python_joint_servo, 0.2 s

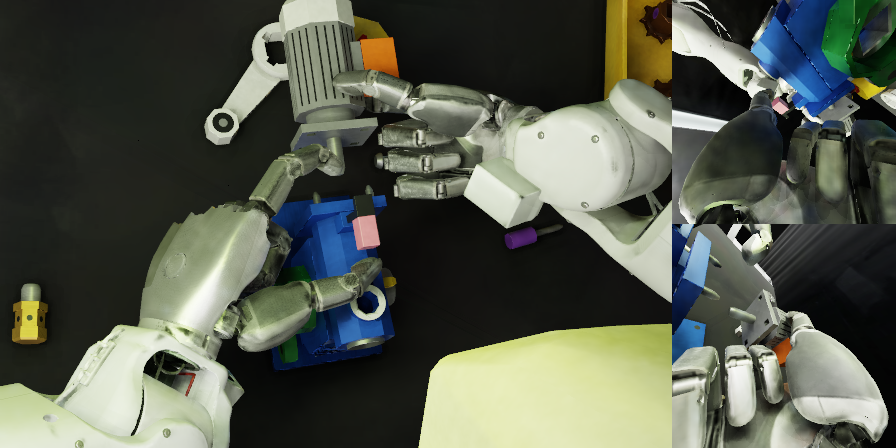R joints 61 -38 16 85 1 -13 -39, 485 4 131, 8 100 -6, -11 7 99, 53, tips -53 -66 201, -50 -131 201, -22 -77 100, -1 -79 92, 17 -86 81. L joints 56 -54 -9 115 -77 -57 -9, 369 14 164, 32 -91 -28, 94 33 0, 69, tips -56 60 199, -55 140 200, -20 76 100, 0 78 94, 19 84 83. Camera 140 211 900, 29 -24 -93, -3 -97 24
right.servo_j([1.068, -0.670, 0.281, 1.481, 0.016, -0.233, -0.672])
right.gripper.move(0.053)
right.move_thumb(-0.053, -0.066, 0.201)
right.move_index(-0.050, -0.131, 0.201)
right.move_middle(-0.022, -0.077, 0.100)
right.move_ring(-0.001, -0.079, 0.092)
right.move_little(0.017, -0.086, 0.081)
left.servo_j([0.969, -0.946, -0.151, 2.009, -1.347, -0.995, -0.159])
left.gripper.move(0.069)
left.move_thumb(-0.056, 0.060, 0.199)
left.move_index(-0.055, 0.140, 0.200)
left.move_middle(-0.020, 0.076, 0.100)
left.move_ring(0.000, 0.078, 0.094)
left.move_little(0.019, 0.084, 0.083)

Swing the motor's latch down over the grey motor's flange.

right.servo_j([1.147, -0.652, 0.161, 1.415, 0.201, -0.159, -0.684])
right.gripper.move(0.009)
left.servo_j([0.855, -0.953, -0.025, 2.012, -1.411, -0.938, -0.183])
left.gripper.move(0.072)
left.move_index(-0.054, 0.139, 0.200)
